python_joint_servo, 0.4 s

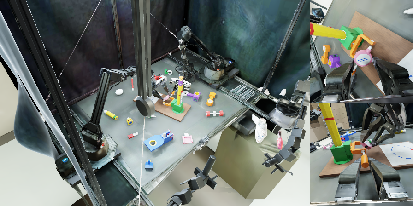R joints -40 45 60 -58 -100 -6, 44 -123 49, -30 95 3, 94 30 -12, 14. L joints 22 39 -13 -47 75 170, 38 -47 66, -69 -19 -70, 42 68 -60, 41. Camera -682 661 1017, 54 -46 -71, -66 -75 0
right.servo_j([-0.691, 0.777, 1.052, -1.006, -1.751, -0.100])
right.gripper.move(0.014)
left.servo_j([0.385, 0.686, -0.234, -0.829, 1.307, 2.966])
left.gripper.move(0.041)

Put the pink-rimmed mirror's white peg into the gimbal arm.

right.gripper.move(0.000)
left.servo_j([0.372, 0.690, -0.222, -0.834, 1.288, 2.978])
left.gripper.move(0.000)
